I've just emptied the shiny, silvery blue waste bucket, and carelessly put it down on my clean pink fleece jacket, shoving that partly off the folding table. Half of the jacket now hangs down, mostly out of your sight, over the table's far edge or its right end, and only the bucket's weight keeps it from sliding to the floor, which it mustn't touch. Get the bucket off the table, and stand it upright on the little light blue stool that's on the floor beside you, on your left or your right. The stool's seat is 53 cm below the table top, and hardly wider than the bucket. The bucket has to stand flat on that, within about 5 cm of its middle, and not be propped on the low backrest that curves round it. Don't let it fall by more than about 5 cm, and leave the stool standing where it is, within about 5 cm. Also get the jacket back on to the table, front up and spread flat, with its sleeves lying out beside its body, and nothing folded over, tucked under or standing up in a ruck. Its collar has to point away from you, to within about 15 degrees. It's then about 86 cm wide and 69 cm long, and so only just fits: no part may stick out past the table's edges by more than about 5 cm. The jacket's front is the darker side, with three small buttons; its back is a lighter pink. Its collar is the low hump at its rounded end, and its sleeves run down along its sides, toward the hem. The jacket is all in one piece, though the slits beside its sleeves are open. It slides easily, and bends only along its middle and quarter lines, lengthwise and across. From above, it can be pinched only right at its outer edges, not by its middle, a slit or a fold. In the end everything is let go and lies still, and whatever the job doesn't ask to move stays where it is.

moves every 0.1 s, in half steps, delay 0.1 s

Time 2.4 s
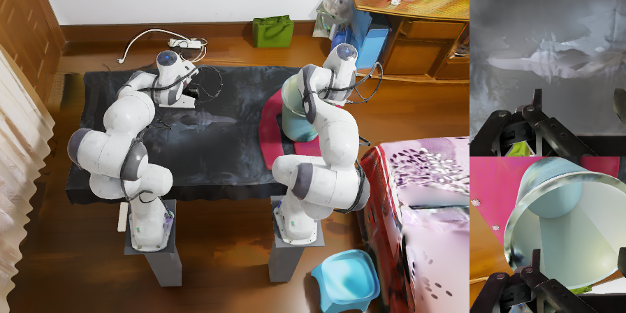C558 R590810520496594533404487526075e570748379 L455831525508596526401506508070e418735398

R511498502492516509500 L580530531491502495500
R513500504490516510500 L585532533490502493500
R514500502489518509500 L595536534490504493500
R511498502492516509500 L577528529491502495500
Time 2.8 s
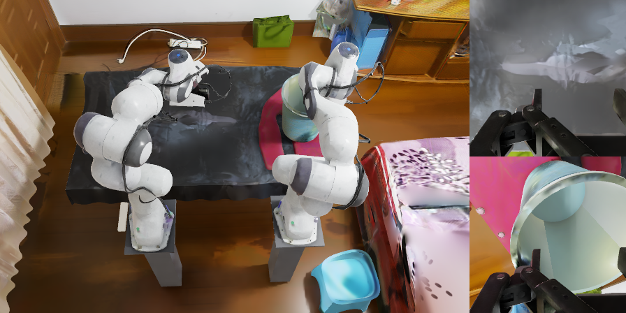C558 R592811520496595530406486532075e569746382 L465836528510597522401508510070e420732408

R513498504492516509500 L582532530490502493500
R514500502490516507500 L584534530490502493500
R516500501489518509500 L595538534490504493500
R511498502490516507500 L579530527493502493500
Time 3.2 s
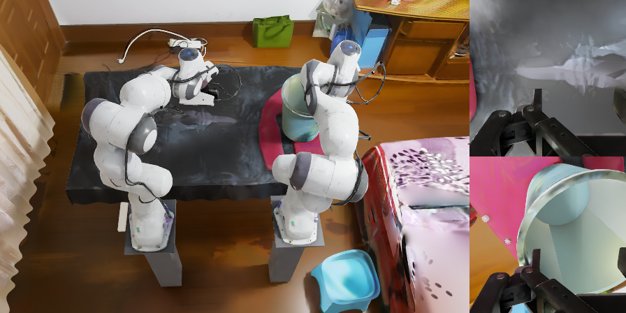C558 R594813520496596527409485539075e569744385 L476841531512598517401509513070e424731421

R513498504492516509500 L582532530491502492500
R513498504492516509500 L584534530491502492500
R514500502490518507500 L593538532490504493500
R511498502490516507500 L579530527493502493500
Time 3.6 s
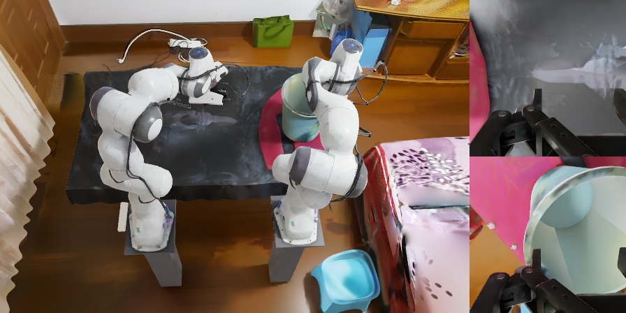C558 R596814520496597524412485545075e568742388 L486846534514598512402512515070e427732431

R511498502490516507500 L583532528491502495500
R510500504490518507500 L586534531491502495500
R513502504490518507500 L593538532490502493500
R509500503493516507500 L575530529493502496500
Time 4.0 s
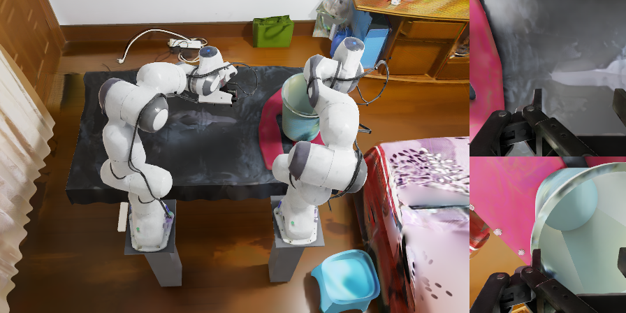C558 R598815520495598520415485551075e568741391 L497851537517598508403515517070e430734442

R509500503492516506500 L576534530491502495500
R509500503490518507500 L580536531493504496500
R509502503490518507500 L589540534490504496500
R507500504492516506500 L573532527491504497500
